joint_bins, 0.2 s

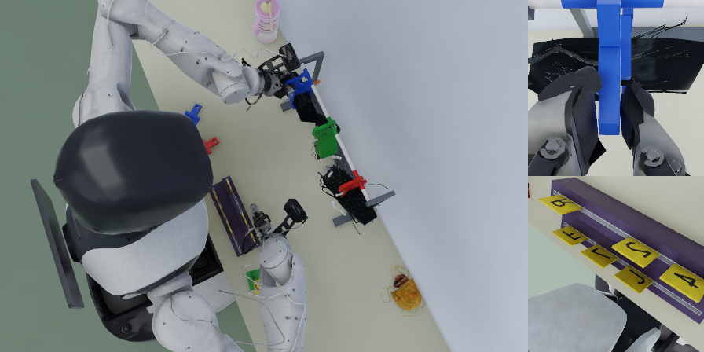R joints -13 -22 -5 -132 28 30 32, 265 -74 182, 9 61 -79, 27 -78 -57, 120. L joints -16 -23 19 -124 -12 54 -20, 497 260 304, 76 2 -65, 0 -100 -3, 10. Camera 193 -221 1330, 11 23 -97, 92 -40 1

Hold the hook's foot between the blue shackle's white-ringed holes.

128 128 128 128 128 128 128 254 128 126 127 132 128 126 127 0
